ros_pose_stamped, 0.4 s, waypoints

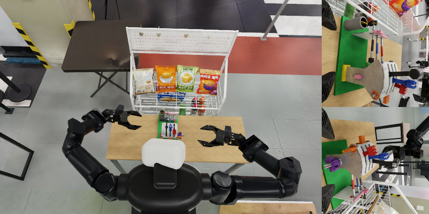R 355 -228 200, 30 89 -35, 95 -31 2, 80. L 475 141 138, 5 -88 -47, -100 -5 0, 80. Camera -112 20 1347, 50 -1 -86, 0 -100 1
right_pose: {position: {x: 0.3551, y: -0.2276, z: 0.2003}, orientation: {x: -0.662, y: -0.485, z: -0.466, w: 0.330}}
right_gripper: {position: 0.0801}
left_pose: {position: {x: 0.4751, y: 0.1412, z: 0.1378}, orientation: {x: 0.621, y: -0.590, z: 0.374, w: 0.355}}
left_gripper: {position: 0.0801}

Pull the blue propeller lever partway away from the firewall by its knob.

right_pose: {position: {x: 0.3507, y: -0.2416, z: 0.1944}, orientation: {x: -0.668, y: -0.471, z: -0.475, w: 0.326}}
right_gripper: {position: 0.0799}
left_pose: {position: {x: 0.4750, y: 0.1412, z: 0.1377}, orientation: {x: 0.621, y: -0.590, z: 0.374, w: 0.355}}
